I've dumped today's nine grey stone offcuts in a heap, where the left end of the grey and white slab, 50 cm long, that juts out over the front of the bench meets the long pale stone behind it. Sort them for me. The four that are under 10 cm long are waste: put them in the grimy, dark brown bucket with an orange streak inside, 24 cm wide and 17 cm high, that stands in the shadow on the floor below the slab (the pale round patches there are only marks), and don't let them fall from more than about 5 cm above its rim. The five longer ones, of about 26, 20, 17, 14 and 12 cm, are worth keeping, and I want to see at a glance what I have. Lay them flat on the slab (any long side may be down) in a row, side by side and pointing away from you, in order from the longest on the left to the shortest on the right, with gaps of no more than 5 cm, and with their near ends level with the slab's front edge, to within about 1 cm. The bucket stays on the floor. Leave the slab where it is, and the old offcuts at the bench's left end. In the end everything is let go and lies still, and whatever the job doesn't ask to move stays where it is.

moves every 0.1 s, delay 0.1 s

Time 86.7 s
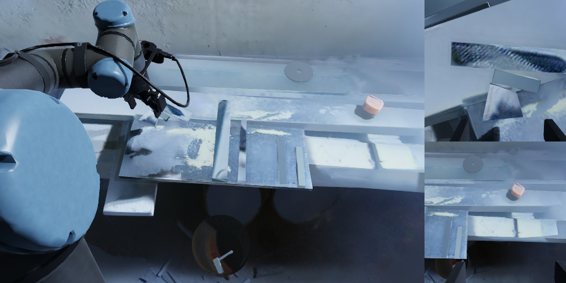C558 R591585329504588547600499494087 L447667387502600502591499459078

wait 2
L499505501498498502500
L499511502495497504500
L499515502495498503500
L500515500
L500514499
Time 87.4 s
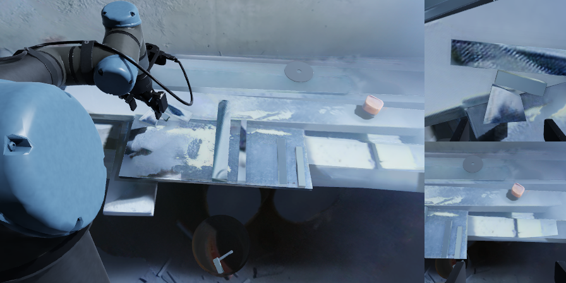C558 R591585329504588547600499494087 L447670387498600498592501461078

L500515499
L500515500
L500515500
L500513500
